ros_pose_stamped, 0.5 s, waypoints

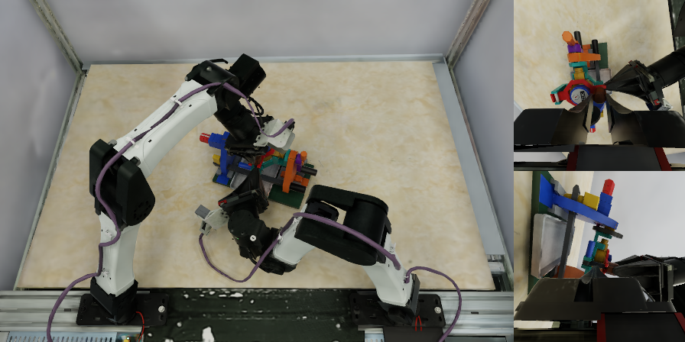R 294 10 113, 98 19 -12, 6 31 95, 0. L 314 2 165, -17 -48 -86, -91 41 -5, 26. Camera -167 -35 953, 49 4 -87, 1 -100 -4
right_pose: {position: {x: 0.2937, y: 0.0099, z: 0.1131}, orientation: {x: 0.386, y: 0.641, z: 0.443, w: 0.495}}
right_gripper: {position: 0.0000}
left_pose: {position: {x: 0.3136, y: 0.0019, z: 0.1647}, orientation: {x: 0.517, y: -0.814, z: 0.161, w: 0.208}}
left_gripper: {position: 0.0258}

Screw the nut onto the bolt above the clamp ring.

right_pose: {position: {x: 0.2936, y: 0.0101, z: 0.1130}, orientation: {x: 0.386, y: 0.641, z: 0.443, w: 0.494}}
left_pose: {position: {x: 0.3123, y: 0.0042, z: 0.1663}, orientation: {x: 0.519, y: -0.815, z: 0.153, w: 0.207}}
left_gripper: {position: 0.0495}
